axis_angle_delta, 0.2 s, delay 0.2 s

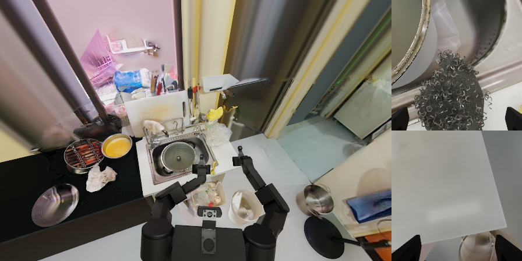R 572 -248 95, 49 9 -87, 18 -98 0, 64. L 513 23 52, 53 0 -85, 3 -100 1, 84. Camera -76 65 1231, 63 1 -78, 5 -100 3

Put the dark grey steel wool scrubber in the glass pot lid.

right gripper: 6.5
left position: 0.4 0.3 -2.4; rotation: 0.42 0.74 0.52 1.7; gripper: 8.5
